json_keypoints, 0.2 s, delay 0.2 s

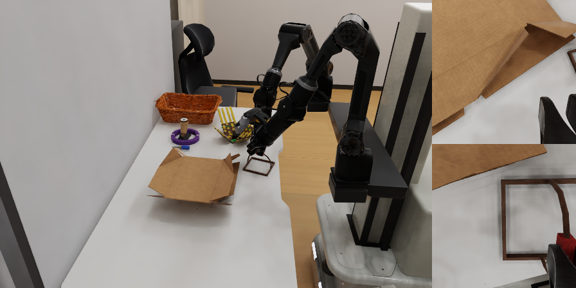R 231 13 70, 0 0 -100, -32 -95 0, 9. L 264 183 176, 46 -34 -82, -58 -81 1, 17. Camera 276 1183 758, 9 -87 -49, -99 -11 0
{"right": {"points": [230.9, 12.2, 190.2, 235.8, 26.7, 70.3, 226.3, -1.1, 70.1]}, "left": {"points": [208.7, 223.6, 274.1, 253.4, 168.0, 175.9, 274.8, 197.8, 175.7]}}

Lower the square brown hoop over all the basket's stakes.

{"right": {"points": [246.5, -24.9, 246.4, 251.4, -15.1, 126.4, 242.8, -33.2, 126.3]}, "left": {"points": [211.5, 200.4, 261.0, 255.9, 137.9, 166.9, 279.2, 166.0, 166.3]}}
